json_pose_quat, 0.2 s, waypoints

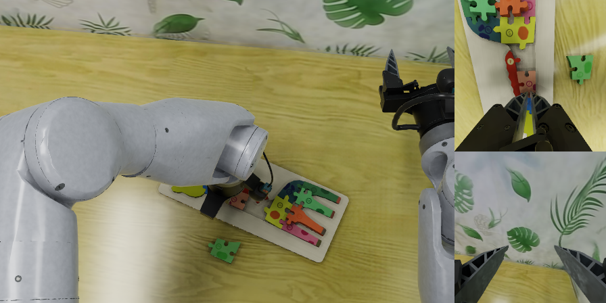R 555 -199 302, 95 13 -29, 14 -99 3, 78. L 402 69 21, 0 1 -100, -94 35 0, 4. Camera 100 27 1084, 34 4 -94, 11 -99 0
{"right": {"position": [0.555, -0.199, 0.302], "rotation": [0.033, -0.800, -0.066, -0.595], "gripper": 0.078}, "left": {"position": [0.402, 0.069, 0.021], "rotation": [0.006, -0.571, 0.821, 0.005], "gripper": 0.004}}

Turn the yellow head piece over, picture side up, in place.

{"left": {"rotation": [0.006, -0.574, 0.819, 0.004], "gripper": 0.011}}
